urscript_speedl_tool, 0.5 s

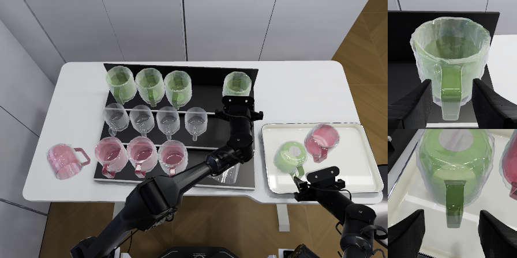R 322 794 240, -18 71 68, 96 -1 27, 50. L 125 725 475, 7 42 91, 100 -1 -7, 38. Camera 881, -2 89 46, 100 2 0

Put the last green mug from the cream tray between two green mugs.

speedl(in_tool([-0.003, 0.004, 0.040, 0.00, 0.01, -0.02]), a=5) # right
rq_move(255) # right
speedl(in_tool([0.013, -0.011, -0.086, -0.17, -0.17, -0.32]), a=5) # left
rq_move(156) # left
